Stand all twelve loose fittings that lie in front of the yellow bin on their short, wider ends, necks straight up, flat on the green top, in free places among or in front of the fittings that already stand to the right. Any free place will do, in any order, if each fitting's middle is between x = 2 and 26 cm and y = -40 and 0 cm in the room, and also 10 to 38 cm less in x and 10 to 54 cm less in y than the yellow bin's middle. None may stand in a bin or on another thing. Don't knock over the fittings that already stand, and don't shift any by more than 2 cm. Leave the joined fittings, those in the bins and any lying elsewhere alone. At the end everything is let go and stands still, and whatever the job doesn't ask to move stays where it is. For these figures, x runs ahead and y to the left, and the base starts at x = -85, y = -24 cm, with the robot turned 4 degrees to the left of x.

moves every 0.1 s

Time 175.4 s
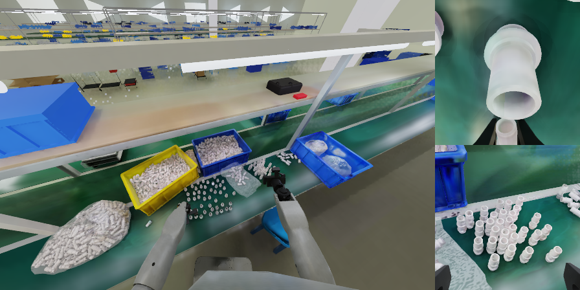C546 R595688365509544589599484498089e583651209 L440743301476596489542501409016e442650206 E500546

L500499500500500500485
L500499500500500500485e511501498
L500499500500500500485e513501497
L504492500
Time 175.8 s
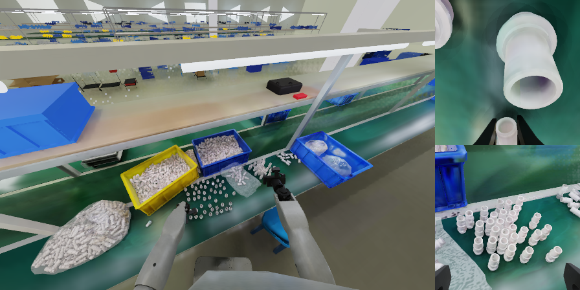C546 R595688365509544589599484498089e583651209 L439743301475596490542501409016e444650205 E500546

L504484499
L499481501505500493490
L496482503509499487490
L493483498510498485490
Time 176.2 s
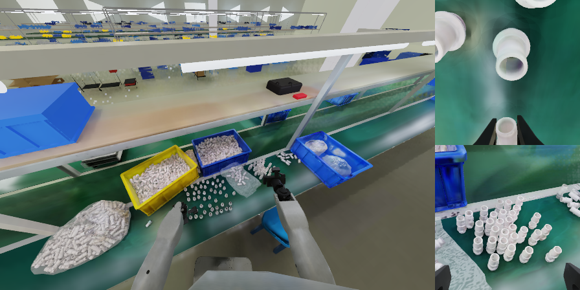C546 R595688365509544589599484498089e583651209 L442737302490599497543501410016e443650200 E500546

L497483495509498486490
L502483495510498485490
L503483496510498484490
L506484494510498484490
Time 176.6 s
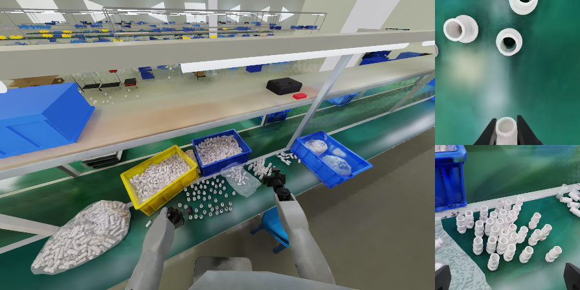C546 R595688365509544589599484498089e583651209 L443730301512599510546503411016e444648190 E500546

L505484494510498485490
L507485494509498485490
L509486494509498485490
L509489498510498485490
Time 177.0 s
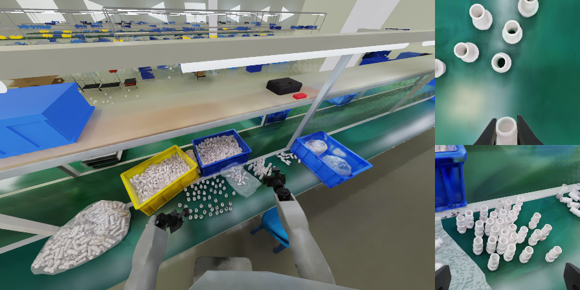C546 R595688365509544589599484498089e583651209 L446725299531592522549504413016e447647184 E500546

L509492500510498485490
L507498503510497485490
L503504505510497485490
L500508504509497485490e504501505
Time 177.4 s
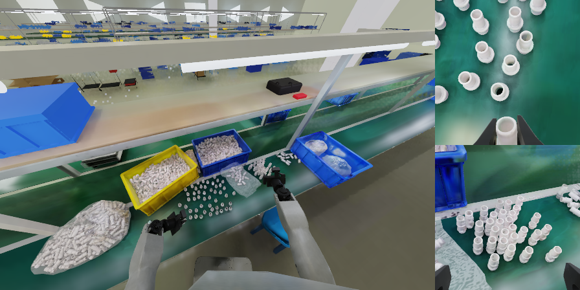C546 R595688365509544589599484498089e583651209 L451724301553576537553504415016e451647182 E500546

L499509503509498485490
L496507505510498485490
L494506504510497485490
L496506503509497485490
